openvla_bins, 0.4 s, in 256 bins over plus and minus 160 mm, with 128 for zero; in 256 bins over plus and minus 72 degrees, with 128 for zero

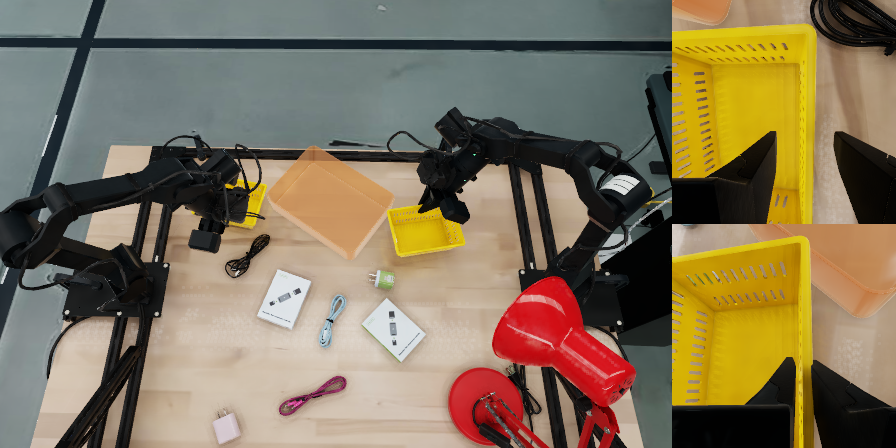R 196 -41 1064, -54 58 61, -16 -78 60, 5. L -248 -15 1066, 17 25 95, -21 95 -22, 31. Camera 1031, 1 -43 -90

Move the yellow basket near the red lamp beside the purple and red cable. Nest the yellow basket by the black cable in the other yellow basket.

128 128 128 128 128 128 0 129 131 139 128 128 128 89
